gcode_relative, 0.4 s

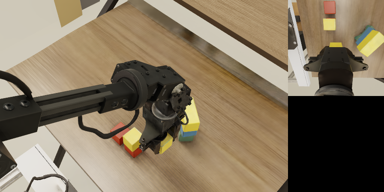R 234 -23 99, -2 1 -100, 100 -3 -2, 28. Camera 24 -187 592, 42 42 -81, 71 -71 0

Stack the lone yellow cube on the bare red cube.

G91 G1 X-11.7 Y78.5 Z-7.8 A0.0 B0.4 C-2.8 S10.1
